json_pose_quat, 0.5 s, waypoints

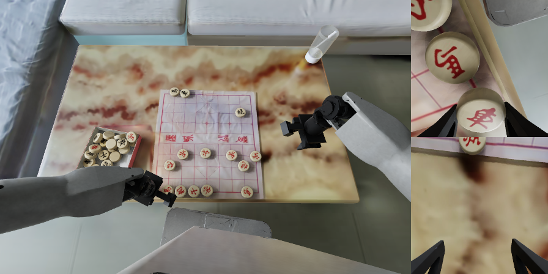R 468 -225 139, -8 13 -99, 97 23 -4, 67. L 225 276 33, 2 2 -100, -96 29 -2, 45. Base. Head 8 68. Camera 154 66 822, 37 5 -93, 15 -99 0
{"right": {"position": [0.468, -0.225, 0.139], "rotation": [0.071, -0.619, -0.782, -0.029], "gripper": 0.067}, "left": {"position": [0.225, 0.276, 0.033], "rotation": [0.015, -0.596, 0.803, 0.001], "gripper": 0.045}, "base": [0.000, 0.000, 0.000], "head": [0.139, 1.192]}

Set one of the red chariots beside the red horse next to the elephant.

{"right": {"rotation": [0.071, -0.618, -0.782, -0.029], "gripper": 0.068}, "left": {"position": [0.225, 0.275, 0.021], "gripper": 0.042}}
